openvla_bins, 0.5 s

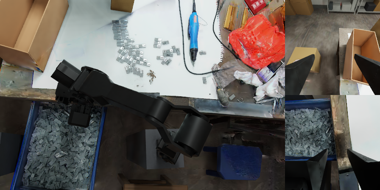R -206 17 751, -40 17 90, 16 -95 25, 42. L -483 -217 493, -14 -61 78, 98 3 19, 85. Camera 803, 18 -22 -96

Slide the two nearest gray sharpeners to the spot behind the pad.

222 75 154 122 154 118 124 128 128 128 128 128 128 253
